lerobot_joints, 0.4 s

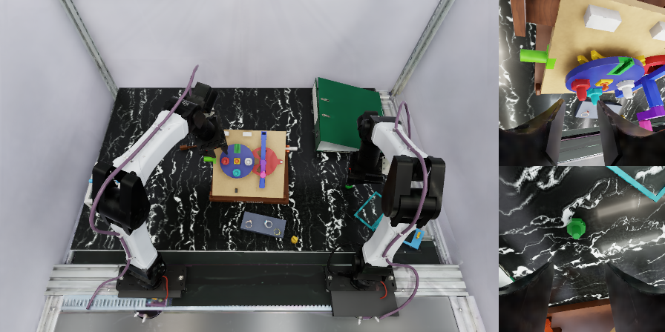R joints -4 103 74 -66 9 101, 311 -317 79, -8 -15 -98, -97 25 4, 56. L joints -25 103 94 -59 5 -38, 345 110 179, 31 -23 -92, 17 -94 30, 37. Camera -178 10 968, 51 1 -86, 0 -100 -1
{"right_j1.pos": -4.0, "right_j2.pos": 103.2, "right_j3.pos": 74.3, "right_j4.pos": -65.9, "right_j5.pos": 8.9, "right_j6.pos": 100.7, "right_grip.pos": 65, "left_j1.pos": -24.6, "left_j2.pos": 102.8, "left_j3.pos": 93.8, "left_j4.pos": -59.0, "left_j5.pos": 4.7, "left_j6.pos": -37.9, "left_grip.pos": 42}

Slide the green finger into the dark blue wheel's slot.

{"right_j1.pos": -4.2, "right_j2.pos": 102.5, "right_j3.pos": 71.5, "right_j4.pos": -62.7, "right_j5.pos": 14.3, "right_j6.pos": 102.6, "right_grip.pos": 65, "left_j1.pos": -12.0, "left_j2.pos": 93.9, "left_j3.pos": 74.4, "left_j4.pos": -40.9, "left_j5.pos": 24.8, "left_j6.pos": -37.8, "left_grip.pos": 43}
